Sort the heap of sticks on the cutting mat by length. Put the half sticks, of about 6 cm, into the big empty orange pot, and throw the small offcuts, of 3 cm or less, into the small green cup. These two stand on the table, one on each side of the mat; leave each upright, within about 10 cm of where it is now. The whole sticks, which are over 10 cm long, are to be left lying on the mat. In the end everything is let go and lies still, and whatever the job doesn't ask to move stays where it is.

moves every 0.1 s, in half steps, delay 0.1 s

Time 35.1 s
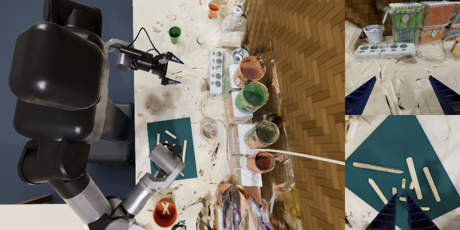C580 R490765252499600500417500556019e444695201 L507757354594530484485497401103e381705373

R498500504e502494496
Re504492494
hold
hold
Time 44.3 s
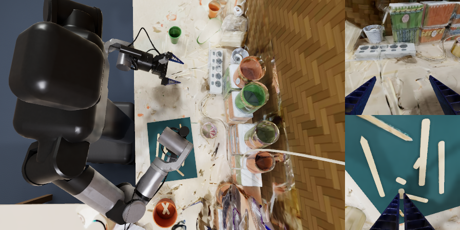C580 R497770273500600500401500515010e458696216 L507757354594530484485497401103e381705373

R499512592498446500491
R498524584500452500491
R500528544500474500491
R503524514498492500491
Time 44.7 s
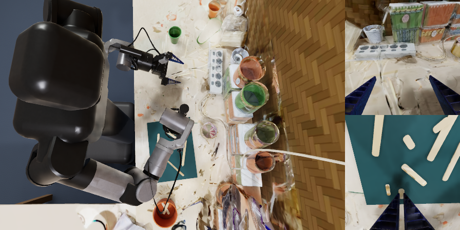C580 R497774289500600501401500483010e464696228 L507757354594530484485497401103e381705373

R502516496498498500514
R500506502500498500511
R500502500500500500508
hold
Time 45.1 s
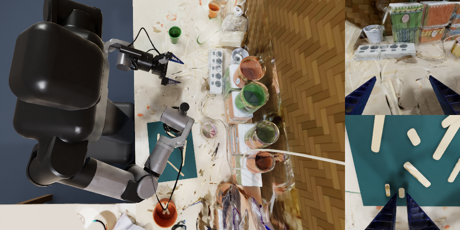C580 R497776289500600500402500483020e465696230 L507757354594530484485497401103e381705373

hold
hold
R500482498
R500462498
R490454464500530500500
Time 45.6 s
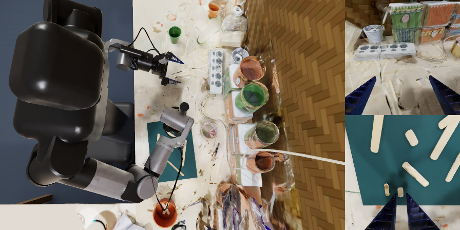C580 R497772288499600500401499483020e463696227 L507757354594530484485497401103e381705373

R476460431500560500500
R465476406500572500500
R463484406502574498500
R463490406500574500500
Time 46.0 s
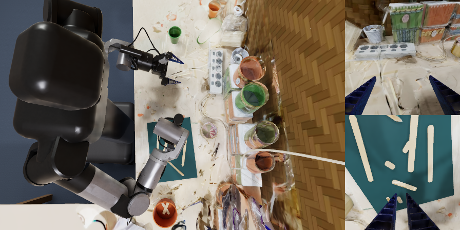C580 R491767271500600500406500533020e456696214 L507757354594530484485497401103e381705373

R463490408500572500500e434488423
R473490433500554500500e453480440
R482494455500534500500
R491496482502516500500
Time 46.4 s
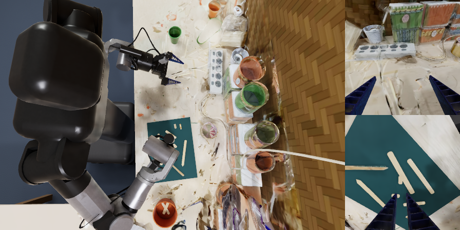C580 R486765257499600500427500568020e445695202 L507757354594530484485497401103e381705373

R498498492
hold
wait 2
R498516500
R498534500
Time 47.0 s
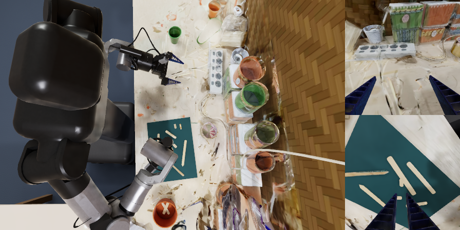C580 R486766256500600500428500570020e443695201 L507757354594530484485497401103e381705373

R494550498
R496554498
R496536498
R496518498
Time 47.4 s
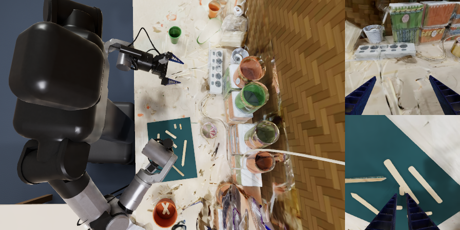C580 R485775256499600500428499570020e442697202 L507757354594530484485497401103e381705373

R498510500
R498510500
R498506500500500500480
R500502500500500500480
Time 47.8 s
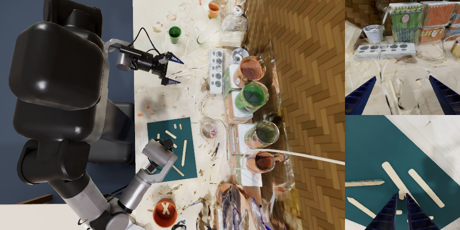C580 R485776256500600501428499570009e441697203 L507757354594530484485497401103e381705373

R500502498498500500492
R500502498498500500492
R500496498500500500492
R500488498
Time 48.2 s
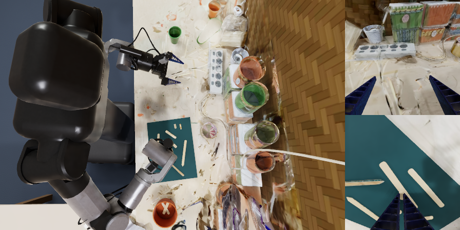C580 R485776256500600500428499570009e441697202 L507757354594530484485497401103e381705373

R500480498
R500476500
R502474500
R502476502
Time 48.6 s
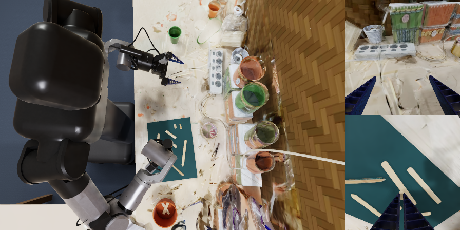C580 R485771256499600501428499570009e442696202 L507757354594530484485497401103e381705373

R502486502
R502494500e510490495
Re508490496
hold
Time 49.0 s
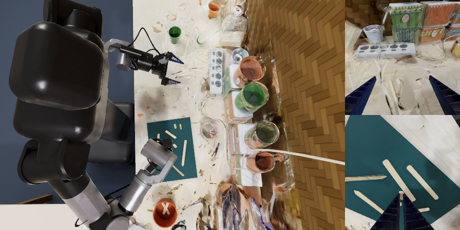C580 R485770256500600500428499570009e443695201 L507757354594530484485497401103e381705373

hold
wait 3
R503500518500486500492
R506502534500474500492
R509502566500448500492
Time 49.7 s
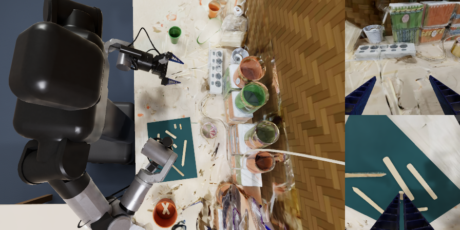C580 R486770259500600501422499562009e447695204 L507757354594530484485497401103e381705373

R512502585498428500492
R517502599500422500492
R517502599498420500492
R517514589498428500492
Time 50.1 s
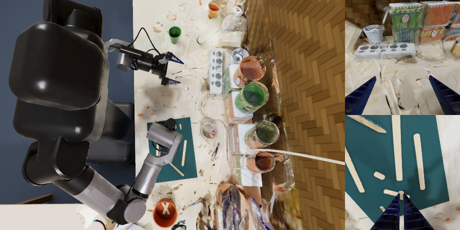C580 R488770279499600500401499511009e458696216 L507757354594530484485497401103e381705373

R514528577500438500492
R508530540498468500492
R503524512498492500492
R502516498500498500514
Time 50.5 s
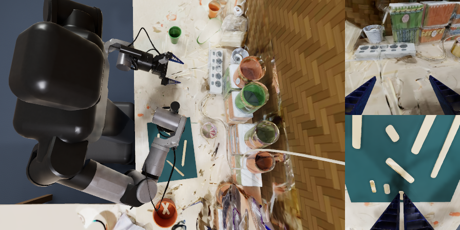C580 R490775289500600500401499483009e464695226 L507757354594530484485497401103e381705373

R500508498500498500512
R500502498500500500509
hold
hold
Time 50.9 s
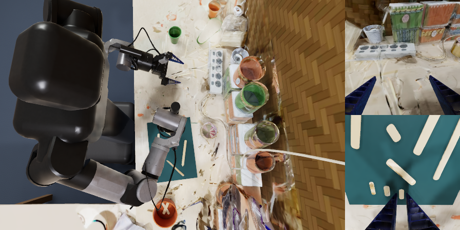C580 R490776289500600500402500483019e464695226 L507757354594530484485497401103e381705373

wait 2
R500478498500496500500
R500454496500494500500
R505452484500460498500
R506464470500426498500
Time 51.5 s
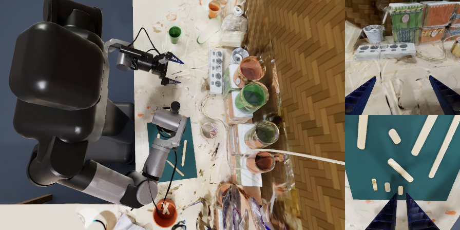C580 R490769287499600500405500470019e466692224 L507757354594530484485497401103e381705373

R508478462500416500500
R506484462500416500500
R504490470498440498500
R503494480498460500500
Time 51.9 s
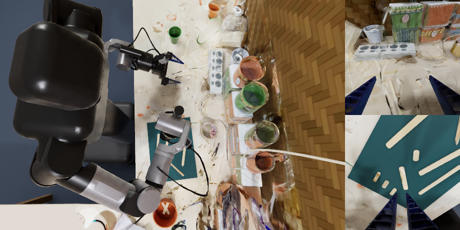C580 R491766280500600499436500424019e469686219 L507757354594530484485497401103e381705373

R500498494500480500500
R504500496
R500500500
hold
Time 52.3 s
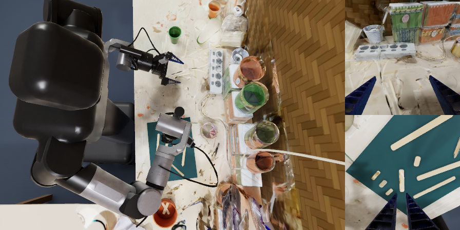C580 R491765279500600500442500418019e469685219 L507757354594530484485497401103e381705373

hold
R500516498
R502534498
R500548496
R500554496
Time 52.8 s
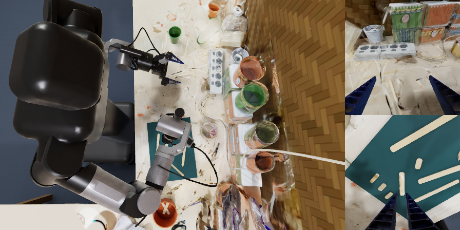C580 R492771279501600500443500418019e468686219 L507757354594530484485497401103e381705373

R498538496
R498520498
R500508502
R498508502
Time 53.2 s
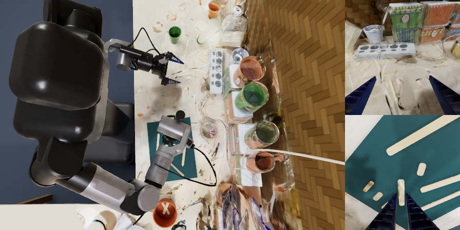C580 R492776278500600499442500418019e467689220 L507757354594530484485497401103e381705373

R498506500500498500481
R498504500500498502481
R500502500500500500490
R500502500500500500490
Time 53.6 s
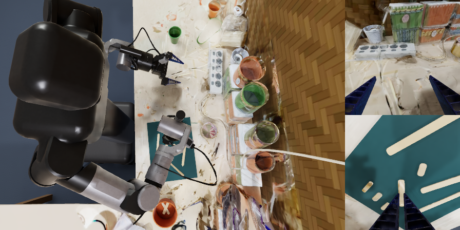C580 R492776278500600499443500418011e467689220 L507757354594530484485497401103e381705373

R500496500500500500490
R500490500
R500470500
R502454502
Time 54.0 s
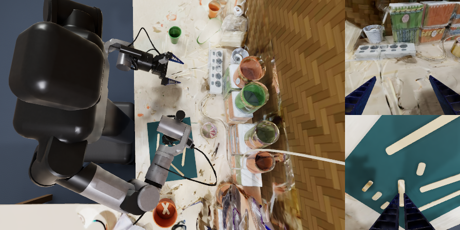C580 R491774278500600499443499418011e468688220 L507757354594530484485497401103e381705373

R502452504
R502456502
R502474502
R502490502e496506500
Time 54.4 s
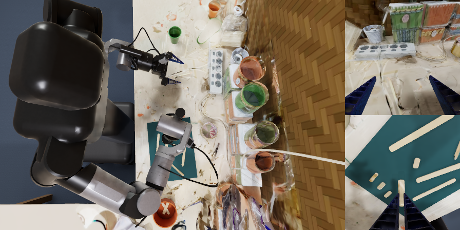C580 R492766278500600499443500418011e469685218 L507757354594530484485497401103e381705373

Re494508500
hold
hold
hold
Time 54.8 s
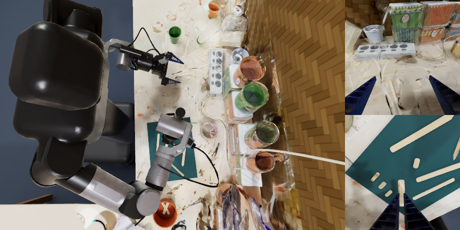C580 R492766278500600499443499418011e468685217 L507757354594530484485497401103e381705373

R499488484500502500490
R496474464
R496454426500508500490
R493440400500512500490
R494442380500514500490
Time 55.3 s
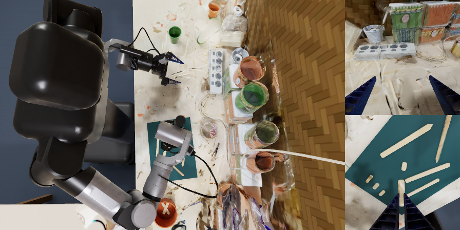C580 R491757264500600499438499421011e463679206 L507757354594530484485497401103e381705373

R490448380500514500490
R492456374500514500490
R492462374500514500490
R491474368500516500490
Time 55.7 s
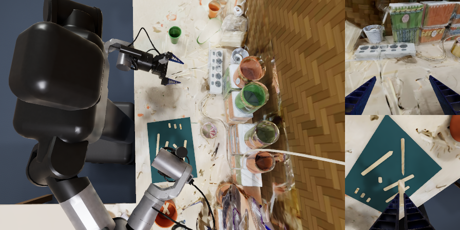C580 R489748239499600500431499427011e451667189 L507757354594530484485497401103e381705373

R489480366500516498490e417444448
R489488362500518500490e422448460
R489492364500518500490
R491494362498518500490
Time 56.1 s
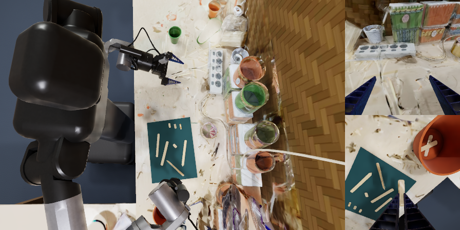C580 R487745212500600501424500435011e436655180 L507757354594530484485497401103e381705373

R491494366498516500490
R493496398498514500490
R494498428498510500490
R498500468
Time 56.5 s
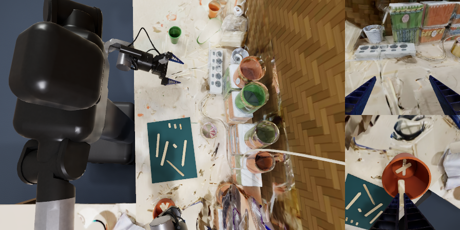C580 R485744191500600500419500441011e430647178 L507757354594530484485497401103e381705373

R501500486
R500500500
hold
hold
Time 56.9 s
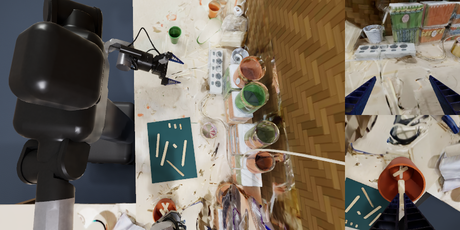C580 R485744189500600499419500442011e429648178 L507757354594530484485497401103e381705373

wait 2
R500516500
R500532500
R496562500
R496582498
R494588500
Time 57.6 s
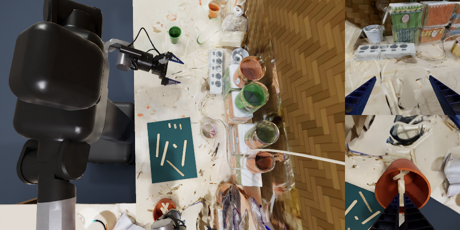C580 R486755190500600499419500442011e430654179 L507757354594530484485497401103e381705373

R496580498
R498556498
R498536498
R500518498500500500514
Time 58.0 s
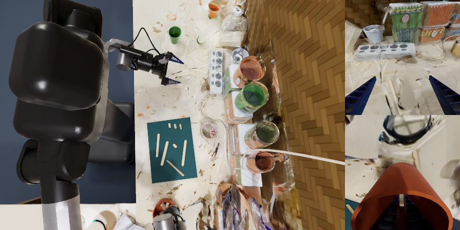C580 R485767190500600500418500442011e432662180 L507757354594530484485497401103e381705373

R500508500500500500510
R500502498500500500507
hold
hold
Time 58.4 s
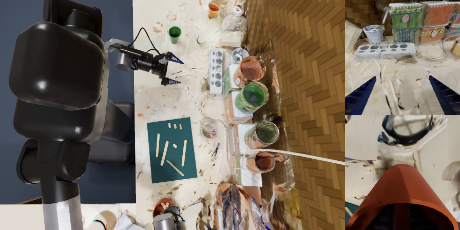C580 R485768189500600500418500442020e432663180 L507757354594530484485497401103e381705373

hold
hold
R500484500 L498500494504502508460
R500468500 L495502486509506518460
R502432498 L493498472518512529460
